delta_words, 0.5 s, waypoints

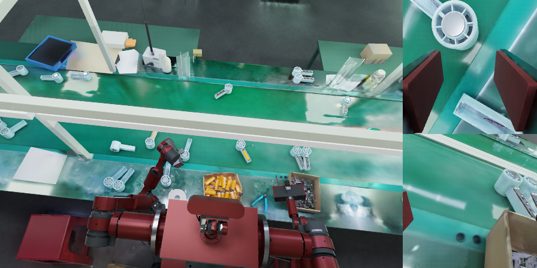R 523 1301 418, 11 36 93, 94 -33 1, 92. L -104 1292 540, 21 95 23, 43 12 -89, 38. Camera 1406, 2 88 47, 100 -2 0

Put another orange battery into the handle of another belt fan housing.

R up 1 tipaway 0 L right 99 up 5 near 102 tipnear 4 cw 22 tipleft 7 open 6
